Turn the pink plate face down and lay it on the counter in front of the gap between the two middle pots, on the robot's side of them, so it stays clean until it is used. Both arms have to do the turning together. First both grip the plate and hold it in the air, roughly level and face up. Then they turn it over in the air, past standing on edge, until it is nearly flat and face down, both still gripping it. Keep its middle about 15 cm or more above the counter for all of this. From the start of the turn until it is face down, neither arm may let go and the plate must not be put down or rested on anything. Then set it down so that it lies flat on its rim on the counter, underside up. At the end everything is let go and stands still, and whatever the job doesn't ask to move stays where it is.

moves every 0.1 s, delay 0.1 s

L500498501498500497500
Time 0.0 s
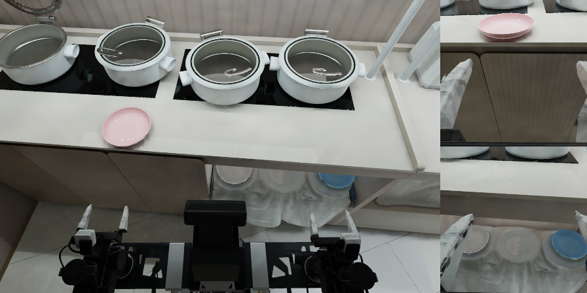C559 R576692307500502600600501500099 L410691313500500600600506500099

L499495503497499495500
L499489507493498489494
L499485511489497484494
L498482519486496481489
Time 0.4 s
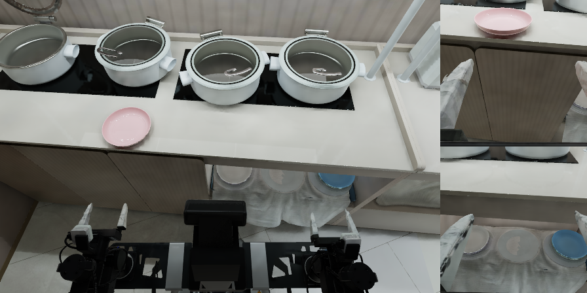C559 R576692307500502600600501500099 L411688314500506600600494500096

L496483524483495478492
L495486530482493477489
L496488534483493477493
L495494539483492477490
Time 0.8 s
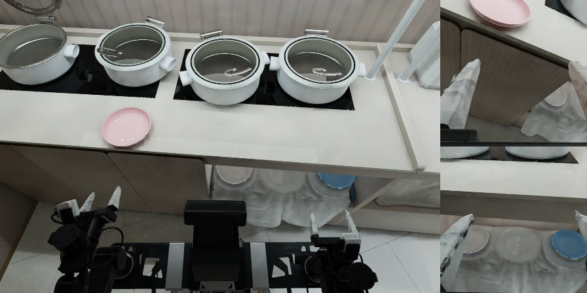C559 R576692307500502600600501500099 L410681323498526596593464511082

L493497541483491478493
L490504544482489478489
L489507546483488479492
L487514548483487479489
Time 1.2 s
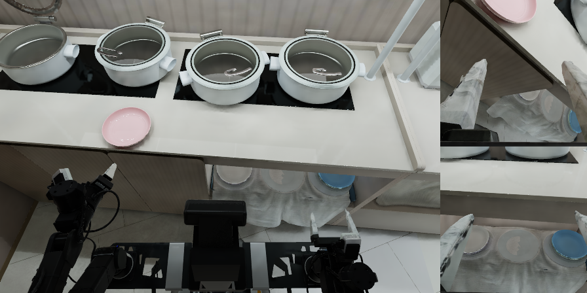C559 R576692307500502600600501500099 L408679339498547588574441533069

L487519548484486479493
L485526548483485480490
L485530547483485480493
L483537546484484481489
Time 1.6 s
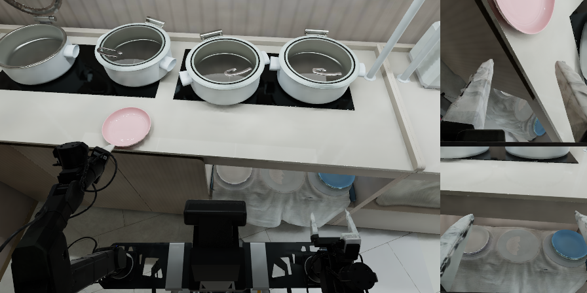C559 R576692307500502600600501500099 L404685356499565576546433558057

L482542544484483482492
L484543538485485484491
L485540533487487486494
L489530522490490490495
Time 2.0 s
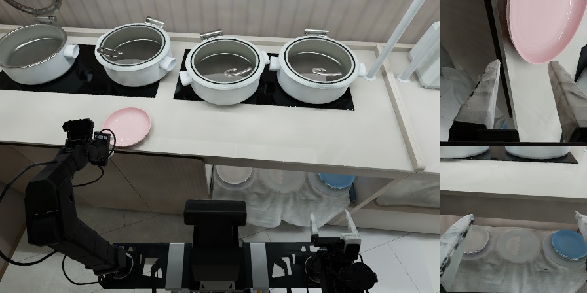C559 R576692307500502600600501500099 L399699372501579562515439578044

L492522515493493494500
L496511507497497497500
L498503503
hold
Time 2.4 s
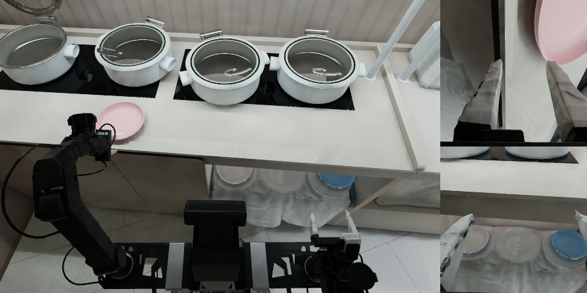C559 R576692307500502600600501500099 L396707377503583555504445583041

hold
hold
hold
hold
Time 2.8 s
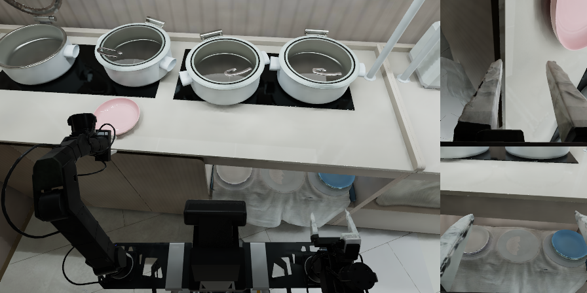C559 R576692307500502600600501500099 L396707377503583555504445583041

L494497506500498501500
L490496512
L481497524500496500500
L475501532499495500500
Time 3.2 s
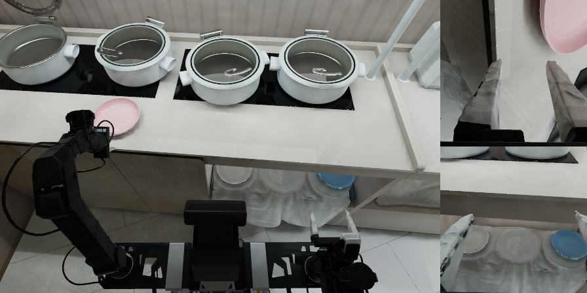C559 R576692307500502600600501500099 L394705381502583556502444583041

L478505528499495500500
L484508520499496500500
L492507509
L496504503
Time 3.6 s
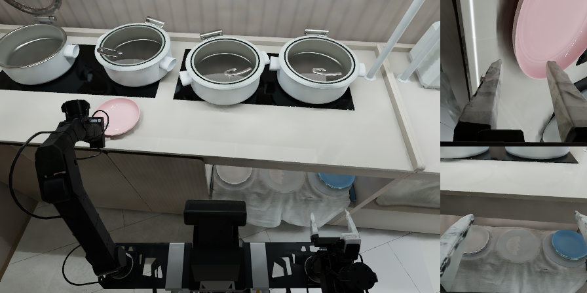C559 R576692307500502600600501500099 L387705390499583556498444583041

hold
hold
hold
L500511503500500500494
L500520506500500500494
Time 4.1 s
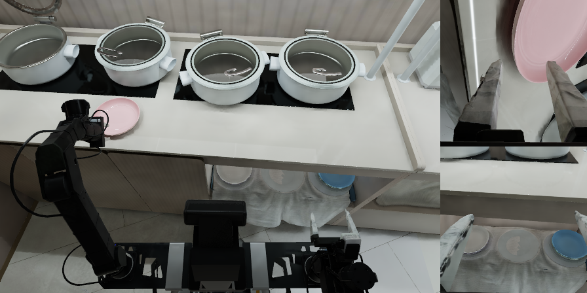C559 R576692307500502600600501500099 L387706391499583556497444583041

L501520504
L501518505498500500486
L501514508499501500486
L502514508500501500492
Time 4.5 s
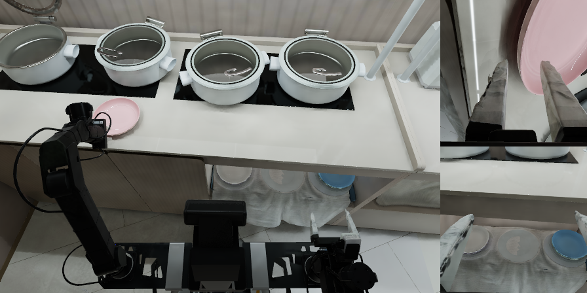C559 R576692307500502600600501500099 L386712393498583556497444583026

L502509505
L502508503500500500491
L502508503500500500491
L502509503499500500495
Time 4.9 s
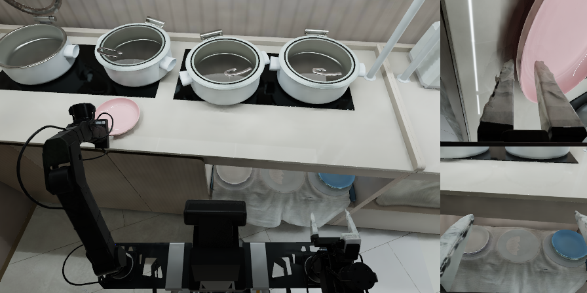C559 R576692307500502600600501500099 L386715395498583556497444583016

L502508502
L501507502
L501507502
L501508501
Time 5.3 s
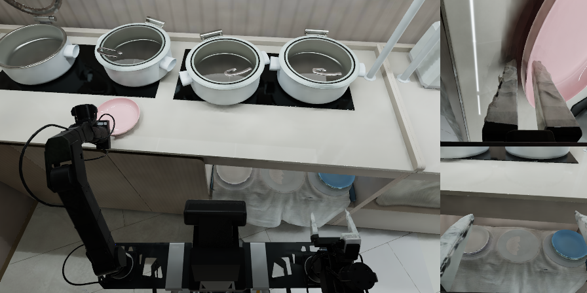C559 R576692307500502600600501500099 L386718396498583556497444583014

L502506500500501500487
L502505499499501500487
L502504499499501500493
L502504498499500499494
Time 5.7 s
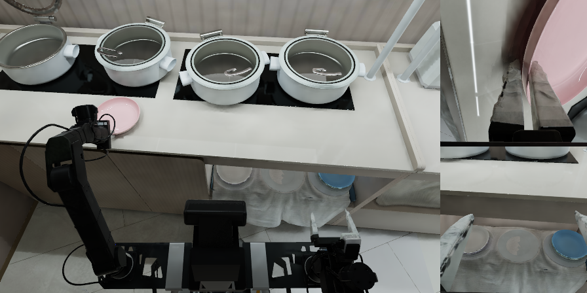C559 R576692307500502600600501500099 L386718397498582557497443582007

L502504498499500499494
L502504498
L502504498
L501503498
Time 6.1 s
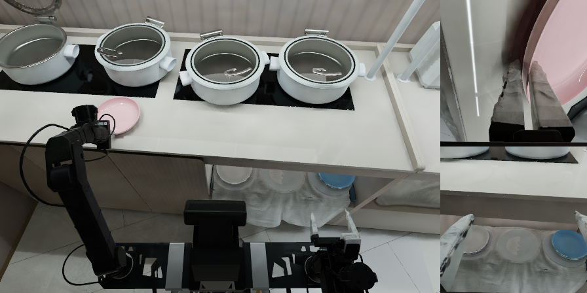C559 R576692307500502600600501500099 L386718397498582557497443582007

L501503498
L501503498
L501503499
L501503499
L501503499
L501503499
L501502499
L501502499
L501502499
L501502499
R497498500498498500500 L502498499
R494496501496496501500 L503493498499501500494
R487490503491492502496 L510482495500506500494
R482487504486488503500 L516471493501509500494
R478482506482486505493 L528459489504516501495
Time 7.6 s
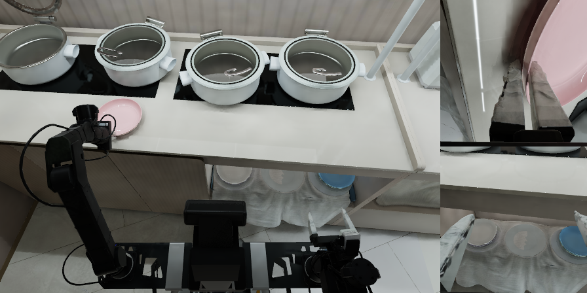C559 R572690308492510599600503507097 L389718394502585553500447585007

R473479508480483506495 L537449488508521502495
R473479512478484507494 L547443486511526502495
R473480514478484507500 L552444482511528501495
R475481516477486508494 L554449480510529501495
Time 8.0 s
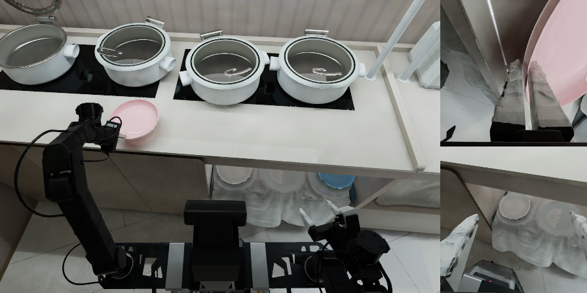C559 R562683311468534588595517527089 L406708385519585548527448581006

R474481518477485509495 L554452479510529501495
R472483520478485510494 L555454479510529501495
R476485524477488510500 L555455480510530500495
R474488524477487511494 L556458480510530500495
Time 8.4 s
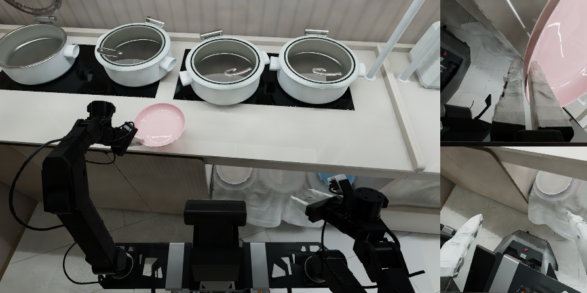C559 R551677318446552566584540537082 L427697373539584538557446562006

R475489526477489511495 L556461480510529499495
R475492528476490512493 L556464478509530499495
R475494529476490512500 L556466478509530499495
R476498532476491512494 L557469479509530498495
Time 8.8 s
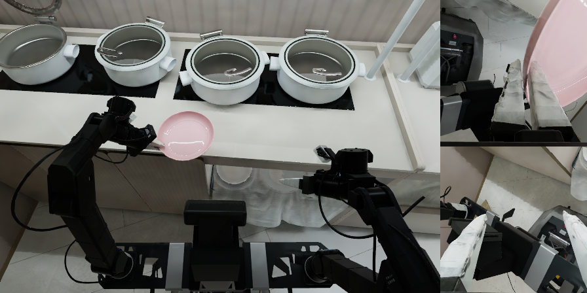C559 R542673327428558538569565532074 L449688361553582522576443531006

R477500533476492512500 L558473479508530498495
R480502530478493511495 L553477481507527498495
R482504527481495510500 L548479484507524497495
R487503519487497507500 L534483491507517497495
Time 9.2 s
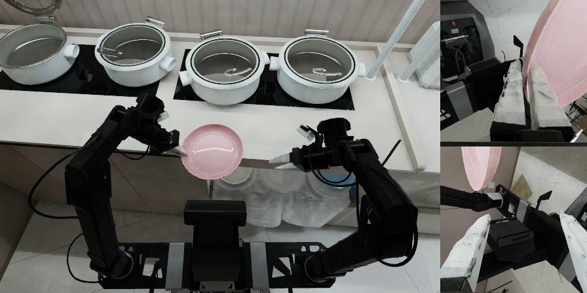C559 R534673339415552513553584515068 L469681350558581502581442497006

R491502512492497504500 L523486496506511497495
R495500505496498502500 L511487501506505498495
R498499502 L505488504506501497495
L502488505506500497495
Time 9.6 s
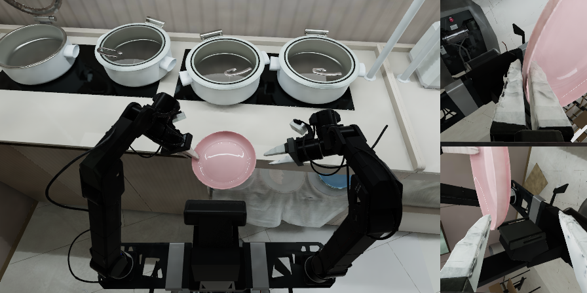C559 R531674343412548506548587507067 L477680347558581495580442486006

L501488505505500497495
L501487505506500497495
L501488506506500497495
L501491503504500498495
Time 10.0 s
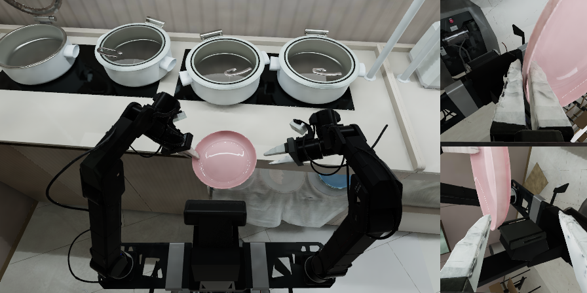C559 R531673343412548505548587507067 L477680347558581495580442485006

L500493502503500498495
L500495501
L500497501
hold
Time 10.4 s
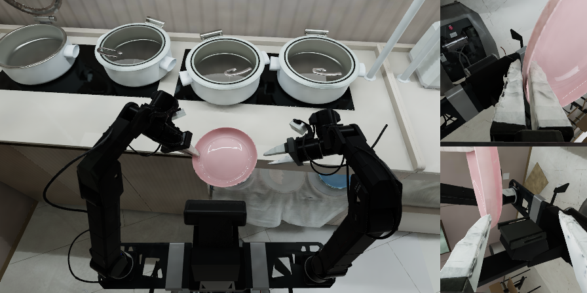C559 R531673343412548505548587507067 L477678348560580498579441483006

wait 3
R496499502500498499500
R491498504500496497500
R482495508500491494500
R475493511500487492500
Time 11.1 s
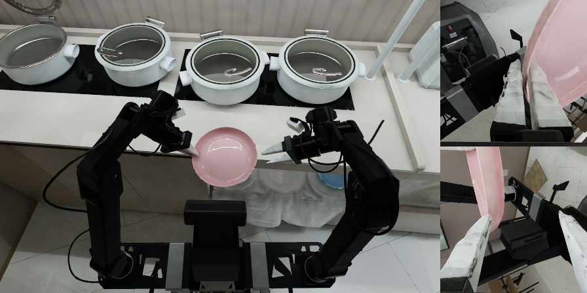C559 R528673344413550501550586509067 L478677348560580498578440483006

R472495511500486493491
R472499510500487494491
R475505506500490496482
R477508504501492497486
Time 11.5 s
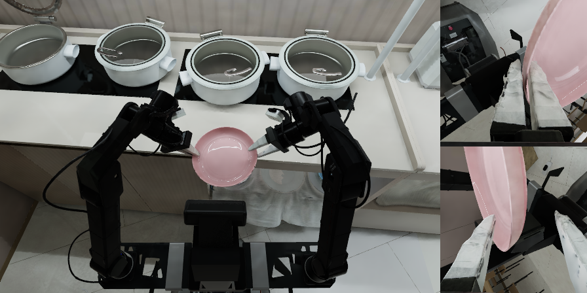C559 R518671347419557485555582517056 L478677348560580498578440483006

R485508501500495498487
R489505501501496499493
R496503501500498499460
R499502501500500499460
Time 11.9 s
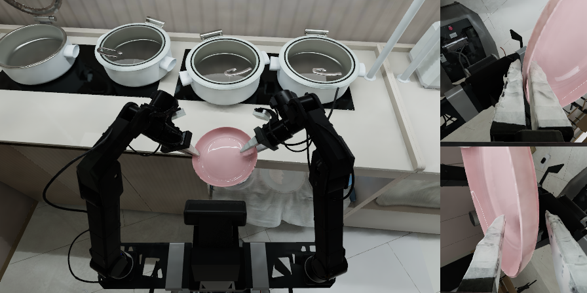C559 R512674348421558480555581521033 L478677348560580498578440483006

R501501501500500499474
R501500501500500500484
R500500501500500500484
R501500501501500500484
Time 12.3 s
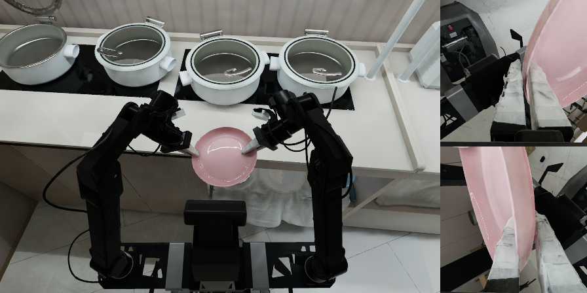C559 R512674348422559479555581521016 L477677348560580498578440483006

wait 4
R500498501502500500490 L500498501502500501496
R501496503504499501490 L501495503504500501496
R503492507509499502490 L502489507510499502495
R504488510513499503490 L504485510514498503496
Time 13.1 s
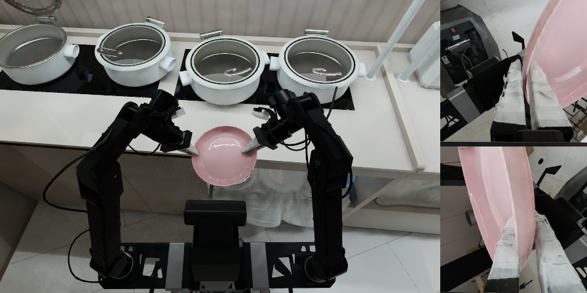C559 R512674349422560481555580525016 L478677349559581501579442481006

R505483512517499505490 L506479511518498503496
R506479513519499505490 L507475512520499503496
R506478513520499505490 L507474512520499503496
R506478513520499505490 L507475512520499503496
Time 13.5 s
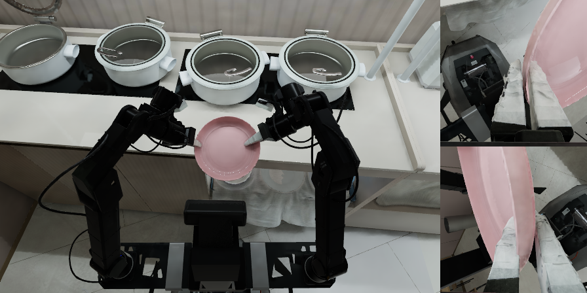C559 R514669354420560493551574545016 L480670354555581522583452470006

R506478512520499505490 L507475511521499503496
R506478511520499505490 L507476510520499503496
R506479511520499505490 L507476509520499503496
R506479511520499505490 L507477509520500503496
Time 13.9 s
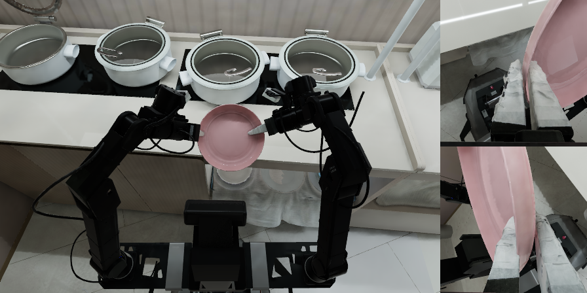C559 R517661360417555508547560565016 L482661359550574545585466460006

R505479510519499505490 L507478508520500503496
R505479509519499505490 L507478508520500503496
R506479509519499505490 L507478507520500503496
R506480508519499505490 L507479507520500503496
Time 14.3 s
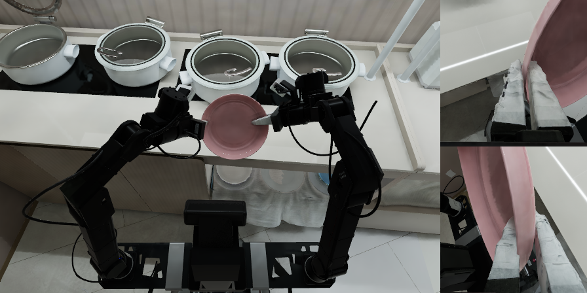C559 R520654365415547522544541580016 L485653364547560565587483453006

R505481508519499505490 L507480506519501502496
R505481507519499505490 L507480506519501502496
R505480507519499505490 L507480505520501503496
R505480506519499504490 L507480504520501502496
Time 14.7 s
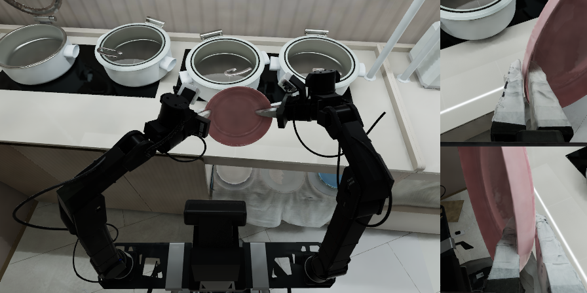C559 R522647370413536534542520588016 L487645368545542579587500451006

R506481506519499504490 L507482504519501502496
R506482506519499504490 L507483505519501502496
R505483506519499504490 L507483505519501503496
R505483506519499504490 L507483504519501503496
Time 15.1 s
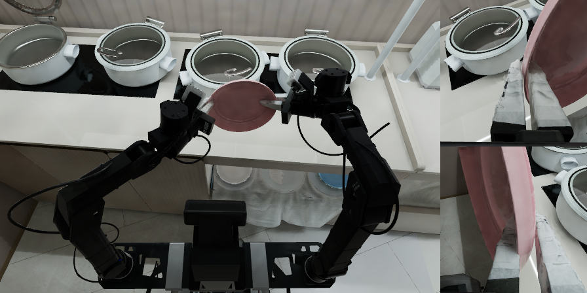C559 R524640373412522542542496591016 L490637371544520588586517453006

R505483505519499503490 L507484504519501502496
R505484505519499503490 L508486505519502502496
R506485506519499503490 L508487505519502502496
R506486507519500503490 L508488506519502502496
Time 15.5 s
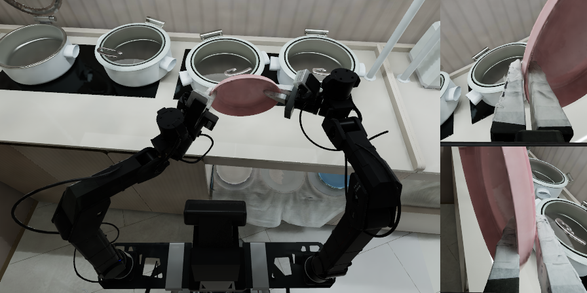C559 R526633376411506546543472586016 L492630373545496589585533459006

R506487507519500503490 L508488507519501502496
R506487507519500503490 L507489507519501502496
R506488507519500502490 L507492508518501502496
R505489508519500502490 L507492509518501502496
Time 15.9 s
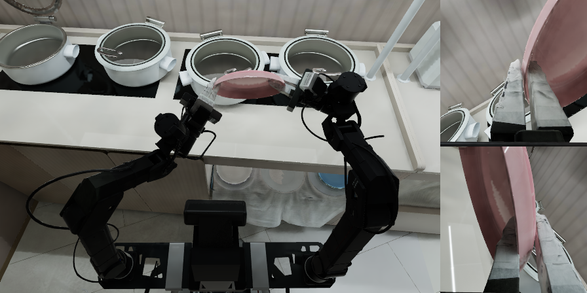C559 R529626379412490546545450574016 L494623375547472584583546469006

R505489508519500502490 L507492509519501502496
R505489508519500502490 L507493509519502502496
R506490508519500502490 L507494510518502502496
R506490508519500502490 L508494510518501502496
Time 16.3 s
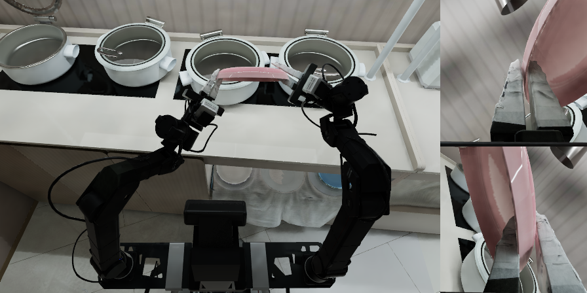C559 R531620382413475543547433557016 L497618378549451572582555481006

R505490508519500502490 L507493510519501502496
R505490508519500502490 L506493510519501502496
R504490509519500502490 L506493510519501502496
R504490509519500501490 L506494511519501502496
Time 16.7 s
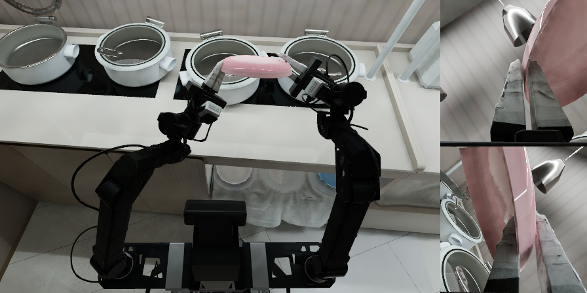C559 R533616384414464536549422539016 L499614380551437558580559494006

R505490508520501501490 L506494511519501501496
R505491508520501501490 L506494511519501501496
R504493508518500501490 L506496510517501501496
R503494508516500501490 L505497510516501501496
